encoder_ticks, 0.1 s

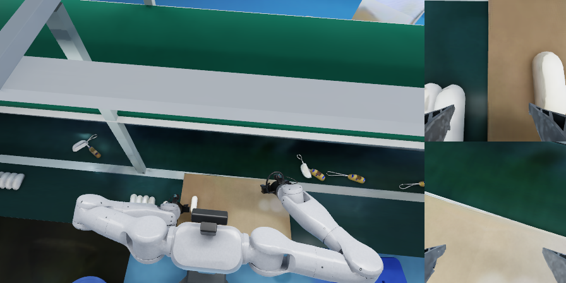R joints -44 12 19 -132 96 30 -18, 350 -288 216, 53 16 -83, 30 -96 0, 82. L joints 35 -19 24 -140 -100 -4 66, 227 176 85, 42 -1 -91, 0 -100 1, 64. Camera -104 -5 1395, 50 2 -87, 9 -100 2
1543,2183,2262,545,3135,2387,1847,82,2443,1833,2321,454,911,2000,2800,64

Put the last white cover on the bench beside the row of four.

1543,2183,2262,545,3135,2387,1847,82,2446,1743,2301,468,879,1976,2870,58
